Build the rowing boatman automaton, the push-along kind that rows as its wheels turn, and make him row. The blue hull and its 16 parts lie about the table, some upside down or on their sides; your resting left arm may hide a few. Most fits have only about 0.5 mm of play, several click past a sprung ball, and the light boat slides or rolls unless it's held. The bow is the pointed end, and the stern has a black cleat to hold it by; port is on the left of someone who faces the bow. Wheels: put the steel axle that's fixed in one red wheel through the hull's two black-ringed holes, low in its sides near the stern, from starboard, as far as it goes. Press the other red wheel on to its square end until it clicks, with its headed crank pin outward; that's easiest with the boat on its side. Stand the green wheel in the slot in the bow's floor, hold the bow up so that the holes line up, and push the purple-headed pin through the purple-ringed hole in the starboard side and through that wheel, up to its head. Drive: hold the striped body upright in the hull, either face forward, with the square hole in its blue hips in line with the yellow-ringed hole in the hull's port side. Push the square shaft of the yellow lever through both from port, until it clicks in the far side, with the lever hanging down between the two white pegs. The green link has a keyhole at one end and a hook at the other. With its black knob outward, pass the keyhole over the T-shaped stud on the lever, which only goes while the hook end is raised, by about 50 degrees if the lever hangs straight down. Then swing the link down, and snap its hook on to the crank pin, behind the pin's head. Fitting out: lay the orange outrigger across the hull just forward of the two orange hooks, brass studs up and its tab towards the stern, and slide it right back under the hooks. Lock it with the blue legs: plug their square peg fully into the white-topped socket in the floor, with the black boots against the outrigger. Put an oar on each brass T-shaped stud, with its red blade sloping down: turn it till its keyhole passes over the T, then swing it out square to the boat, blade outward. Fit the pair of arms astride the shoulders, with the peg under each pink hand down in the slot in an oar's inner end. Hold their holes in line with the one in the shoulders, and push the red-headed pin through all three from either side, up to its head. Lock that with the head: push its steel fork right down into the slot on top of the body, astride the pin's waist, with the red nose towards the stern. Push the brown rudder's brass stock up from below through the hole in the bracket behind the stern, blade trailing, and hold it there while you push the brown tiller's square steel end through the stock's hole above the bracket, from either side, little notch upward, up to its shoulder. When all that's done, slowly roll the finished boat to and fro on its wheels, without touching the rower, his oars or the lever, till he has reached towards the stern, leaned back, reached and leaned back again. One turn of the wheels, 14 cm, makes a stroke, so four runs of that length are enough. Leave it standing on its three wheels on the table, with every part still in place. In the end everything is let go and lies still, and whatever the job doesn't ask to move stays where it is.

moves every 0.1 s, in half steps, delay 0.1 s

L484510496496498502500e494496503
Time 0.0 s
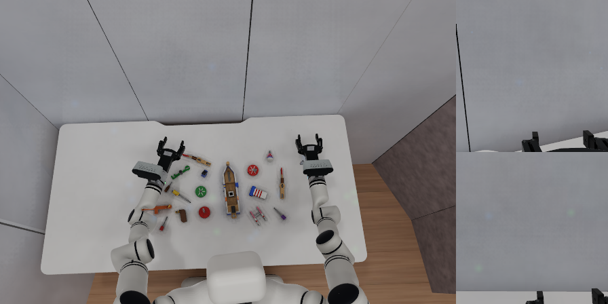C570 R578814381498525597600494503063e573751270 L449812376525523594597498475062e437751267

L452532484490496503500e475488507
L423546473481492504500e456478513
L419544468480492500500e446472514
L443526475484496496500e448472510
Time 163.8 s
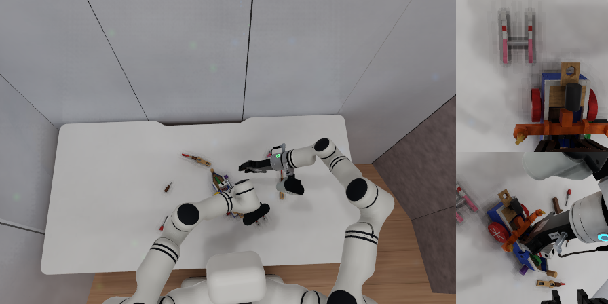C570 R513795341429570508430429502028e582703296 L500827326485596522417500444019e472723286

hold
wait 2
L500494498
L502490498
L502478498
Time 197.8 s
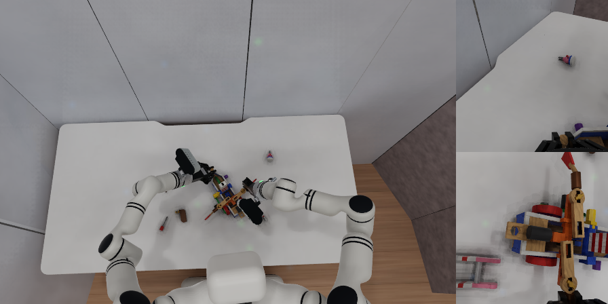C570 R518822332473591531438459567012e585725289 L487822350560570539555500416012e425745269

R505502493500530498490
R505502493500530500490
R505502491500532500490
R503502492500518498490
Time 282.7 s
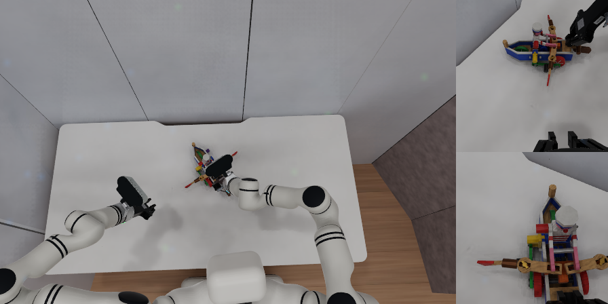C570 R492820340474590536581499559014e557718295 L436792311529589535565509424021e386690244

R484498514498500500500
R484500512
R485502510
R489502507
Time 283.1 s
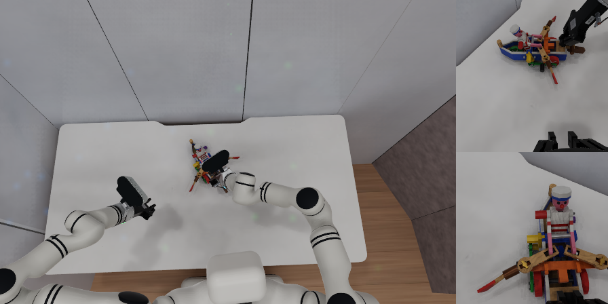C570 R490820343475590536581499558014e553719294 L436792311529589535565509424021e386690244

R489502507
R489500507
R492500501
R494500497
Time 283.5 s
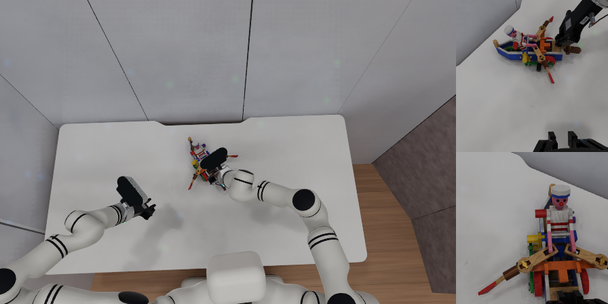C570 R488820345475590536581499558014e551719294 L436792311529589535565509424021e386690244

R496500498
R496500498
R500500500
hold
hold
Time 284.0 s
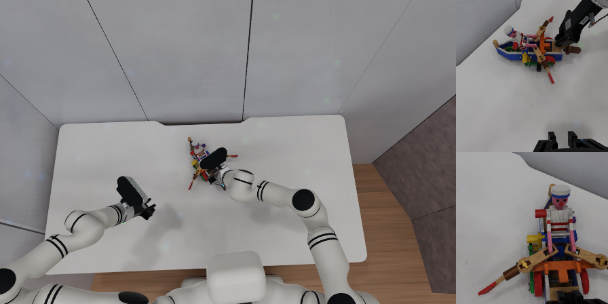C570 R488820345475590536581499559014e551719294 L436792311529589535565509424021e386690244

hold
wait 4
R502500496
R505500493
R510500487
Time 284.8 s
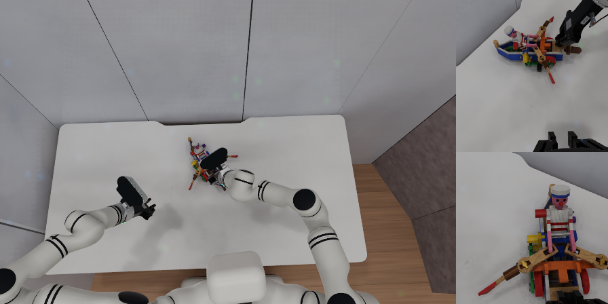C570 R488820345474590536581500559014e552719294 L436792311529589535565509424021e386690244

R514500482
R517500478
R519498476
R521498474
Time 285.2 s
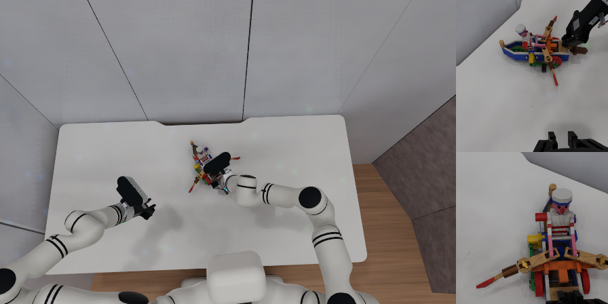C570 R491820340474590536581500558014e555718295 L436792311529589535565509424021e386690244

R521500474
R521500476500500498500
R521500476
R523500475
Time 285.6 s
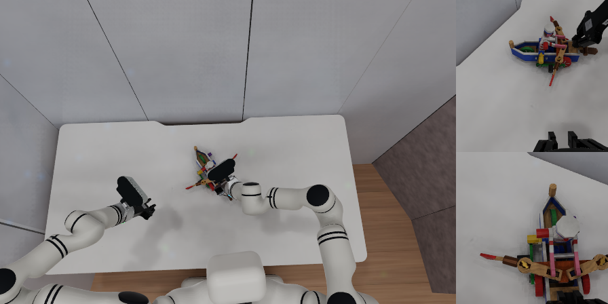C570 R495820335475590535581500558014e560717296 L436792311529589535565509424021e386690244

R523500475
R523498477
R523498477
R523498477
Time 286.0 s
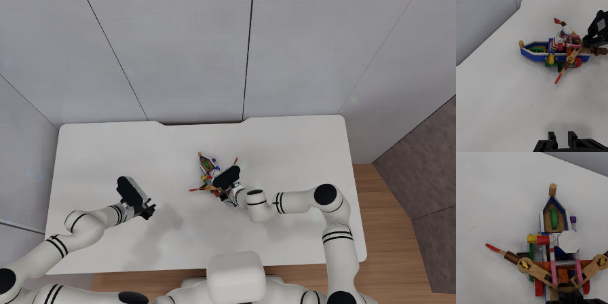C570 R499820329475590535581500558014e565716296 L436792311529589535565509424021e386690244

R523500477500500498500
R521504478
R521504478
R523502475
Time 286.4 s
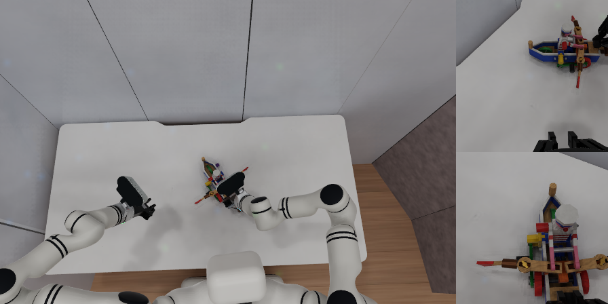C570 R502820324475590535581500558014e569717296 L436792311529589535565509424021e386690244

R525502473
R525500475
R525500475
R525500477498500498500
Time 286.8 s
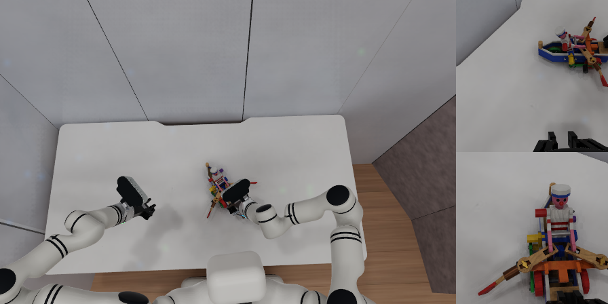C570 R507820317475590535581500558014e573718295 L436792311529589535565509424021e386690244

R525500477
R523500479
R518504482
R516504486
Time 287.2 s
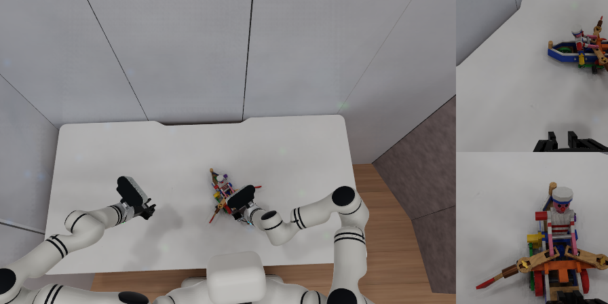C570 R511820312476591534581500559014e577718294 L436792311529589535565509424021e386690244

R516502488
R514500488
R513500490
R511500493
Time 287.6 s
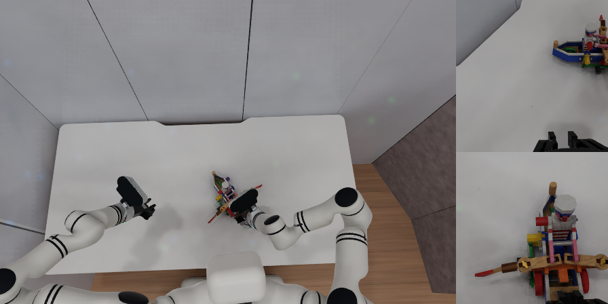C570 R513820310476591534581500559014e578719294 L436792311529589535565509424021e386690244

R509500495
R509500495
R506500499
R504500502
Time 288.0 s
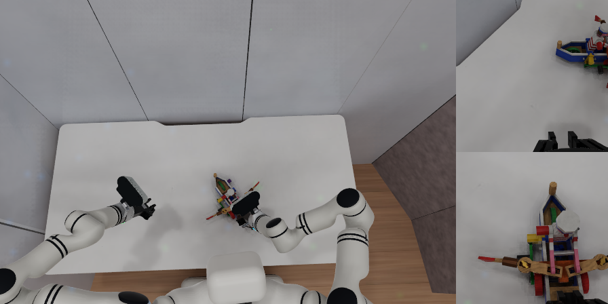C570 R514820308476591534581500559014e579719293 L436792311529589535565509424021e386690244

R504500502
R504500502
R500500500
hold
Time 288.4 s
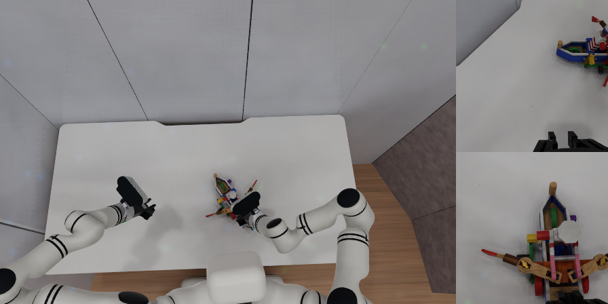C570 R514820308476591534581500558014e580719293 L436792311529589535565509424021e386690244

hold
hold
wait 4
R500500500500500500514
R500500500500500500512
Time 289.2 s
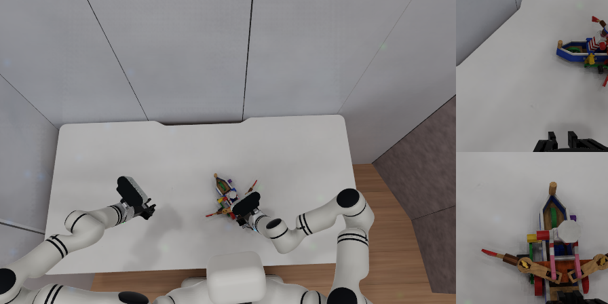C570 R514820308476591534581499558016e579720293 L436792311529589535565509424021e386690244

R498500500500500502508
hold
hold
hold
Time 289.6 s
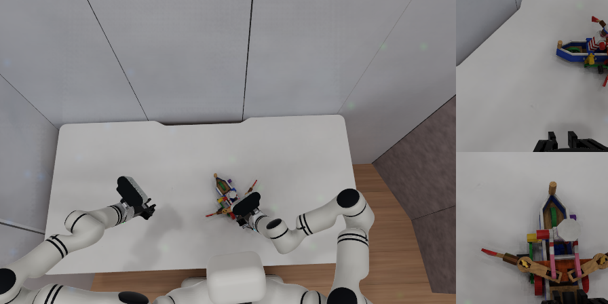C570 R514820308476591534581500558025e580720293 L436792311529589535565509424021e386690244

R502494498
R502488496
R507478493
R509470491
R509460493
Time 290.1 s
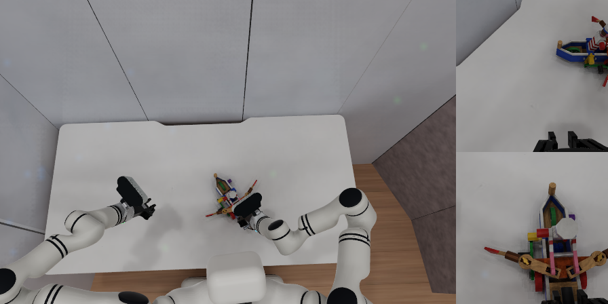C570 R515817306476591534581500558025e581718293 L436792311529589535565509424021e386690244

R507454493
R504444498
R504436500
R503448506
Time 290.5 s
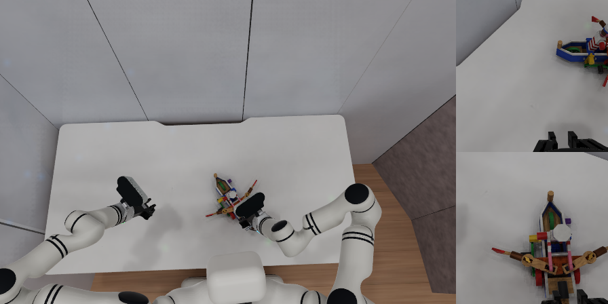C570 R516808304475591533581501558025e582711295 L436792311529589535565509424021e386690244

R503466504
R502484502
R500494502
hold
